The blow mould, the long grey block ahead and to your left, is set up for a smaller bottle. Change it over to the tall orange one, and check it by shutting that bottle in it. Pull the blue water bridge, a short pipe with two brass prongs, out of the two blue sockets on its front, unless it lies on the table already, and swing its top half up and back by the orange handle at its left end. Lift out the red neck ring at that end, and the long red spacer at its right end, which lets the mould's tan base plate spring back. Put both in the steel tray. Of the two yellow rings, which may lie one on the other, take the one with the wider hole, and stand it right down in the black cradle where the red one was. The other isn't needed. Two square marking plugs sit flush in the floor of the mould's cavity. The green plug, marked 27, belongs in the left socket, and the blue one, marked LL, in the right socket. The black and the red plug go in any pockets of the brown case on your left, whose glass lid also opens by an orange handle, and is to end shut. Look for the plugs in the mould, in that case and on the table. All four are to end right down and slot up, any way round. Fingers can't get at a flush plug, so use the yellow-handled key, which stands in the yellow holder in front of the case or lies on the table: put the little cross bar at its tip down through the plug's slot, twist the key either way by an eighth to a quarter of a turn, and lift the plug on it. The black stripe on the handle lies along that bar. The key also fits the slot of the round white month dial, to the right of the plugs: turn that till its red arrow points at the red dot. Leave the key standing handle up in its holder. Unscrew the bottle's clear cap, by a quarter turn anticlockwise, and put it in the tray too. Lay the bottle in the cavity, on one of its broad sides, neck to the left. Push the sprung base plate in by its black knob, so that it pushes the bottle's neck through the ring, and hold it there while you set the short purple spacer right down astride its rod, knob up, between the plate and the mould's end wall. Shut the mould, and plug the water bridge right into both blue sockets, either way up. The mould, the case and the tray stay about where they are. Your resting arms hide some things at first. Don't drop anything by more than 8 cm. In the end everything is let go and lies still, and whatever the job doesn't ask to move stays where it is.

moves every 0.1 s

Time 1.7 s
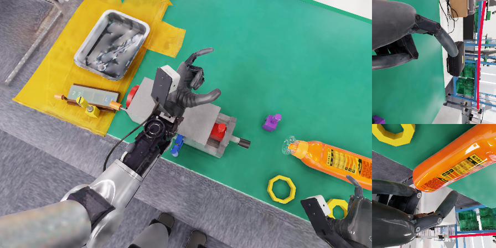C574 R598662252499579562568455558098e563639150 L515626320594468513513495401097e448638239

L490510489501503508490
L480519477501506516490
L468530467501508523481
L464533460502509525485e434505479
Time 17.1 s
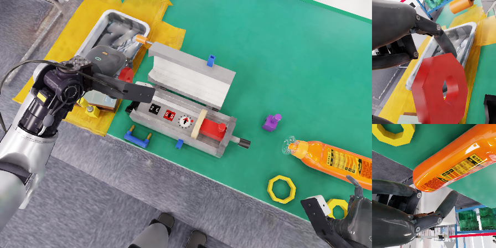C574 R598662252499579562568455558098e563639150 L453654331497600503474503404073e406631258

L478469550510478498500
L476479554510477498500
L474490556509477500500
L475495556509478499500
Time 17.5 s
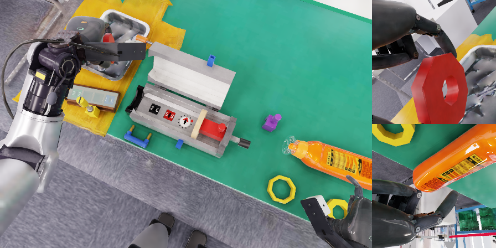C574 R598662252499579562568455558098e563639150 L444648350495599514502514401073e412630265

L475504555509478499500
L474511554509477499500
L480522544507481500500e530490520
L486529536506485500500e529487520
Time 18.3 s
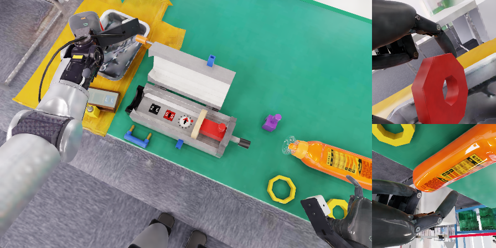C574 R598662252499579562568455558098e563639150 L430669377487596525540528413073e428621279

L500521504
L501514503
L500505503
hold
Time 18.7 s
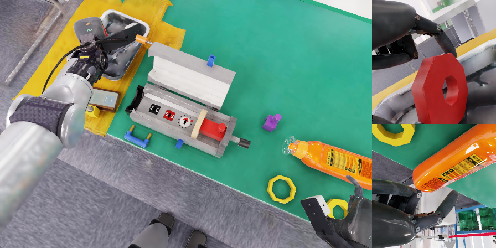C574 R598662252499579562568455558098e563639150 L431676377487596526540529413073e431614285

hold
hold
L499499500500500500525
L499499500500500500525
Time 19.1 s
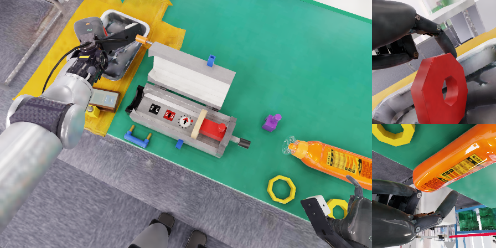C574 R598662252499579562568455558098e563639150 L431676377487596525540528413080e431615285

L499499500501500500511
L499498501
L499483498
L499467496
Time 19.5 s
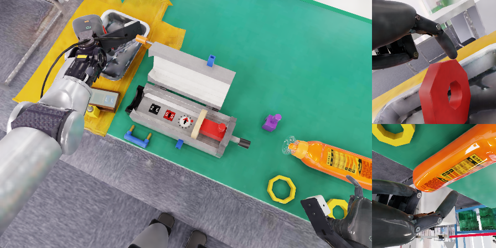C574 R598662252499579562568455558098e563639150 L431673377487596525540528413090e430618283

L501459490501502500500e480523476
L504458487500504500500e483516481
L516459480499511502493
L528461473498516502493
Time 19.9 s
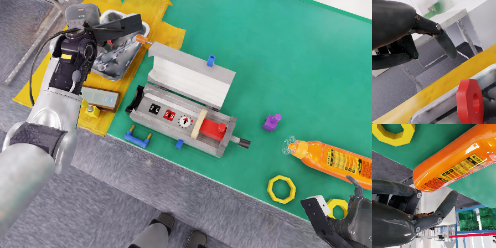C574 R598662252499579562568455558098e563639150 L437654370490597524529526408089e423626273

L535465468498520502489
L536467466498521502491
L539472464497521502490e501506491
L541476464497522502493e504504494
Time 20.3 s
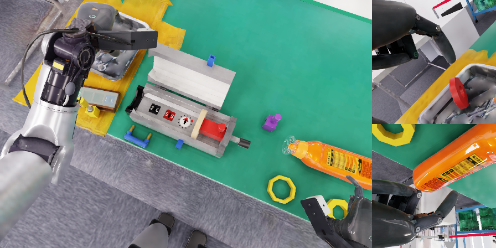C574 R598662252499579562568455558098e563639150 L453642355494598521498521402073e421629269

L545484462497522500491
L545489461497522501494
L546495460497522502493
L547497461497521501495
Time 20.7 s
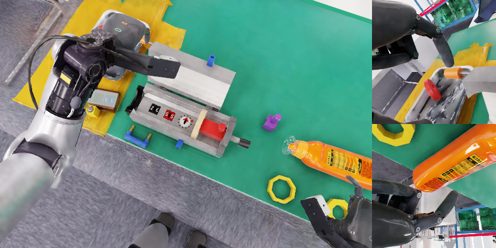C574 R598662252499579562568455558098e563639150 L472639339498599516467515407060e422629268

L547498460496521501493
L548497461497521501495e505496507
L548497462497521501494e506494510
L544498463498521502500
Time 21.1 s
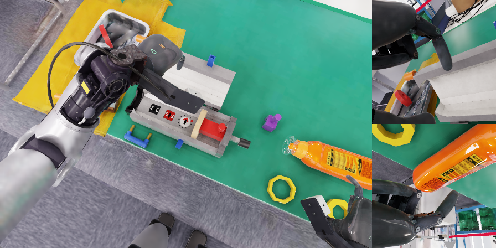C574 R598662252499579562568455558098e563639150 L492640322500600510439508421050e426628271

L545502462497522501500
L547506461497522501500
L546510463497521501500
L546512463497521501500e518488514
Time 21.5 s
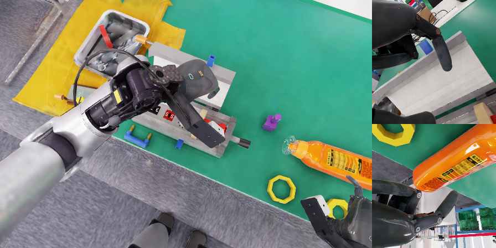C574 R598662252499579562568455558098e563639150 L511644305500600504417502444049e432626274

L541517467497519501500e517487513
L537521472498518501500
L524526482499512501500
L513528491500505500500
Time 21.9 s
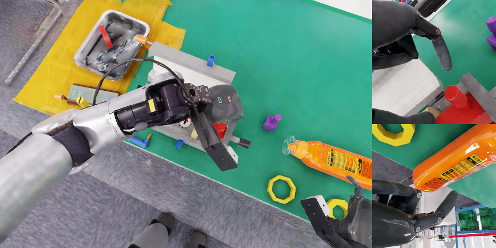C574 R598662252499579562568455558098e563639150 L524654295500600501407500463049e438623277

L505530497
L501531498
L500519499500500501470
L500507499500500501470
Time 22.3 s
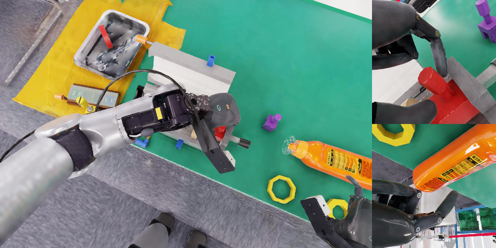C574 R598662252499579562568455558098e563639150 L524663295499600500407499463023e439624275

L501500500500500499483
L500500501500500499494
L500500501500500500495
L500500501500500500495
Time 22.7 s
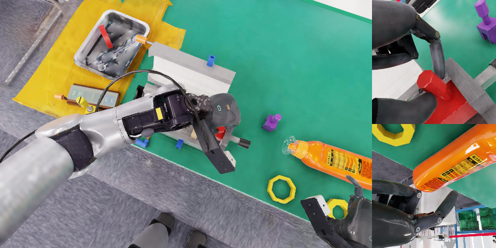C574 R598662252499579562568455558098e563639150 L524664295499600500407499463017e439624275

L500499501500500500495
L500499501500500500505
R493501512500498505486 L500483501
R487502524500495509486 L500467501
R481502536500493512476 L501456502
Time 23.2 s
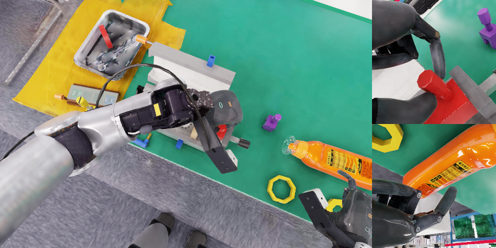C574 R594663258489579560569462562079e564639156 L524656294498600499407498464017e439623276

R478502542499492514481 L500453503
R476500546498491514475 L488456518503492498500
R476500547496490513483 L477461531503485498500
R476500548494489511488 L468467538503481498500
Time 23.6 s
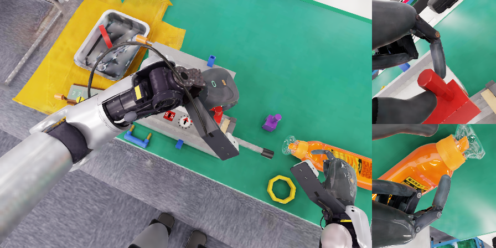C574 R584666275466578552566481573046e566639173 L517639302499600501413500451016e438621278

R475499549493489510494 L465469539503480498500e484498504
R479498543494491508500 L463471540502479498500e486497505
R483497536494492506500 L462470542503479499500
R491497520497495503500 L463473542503479498500
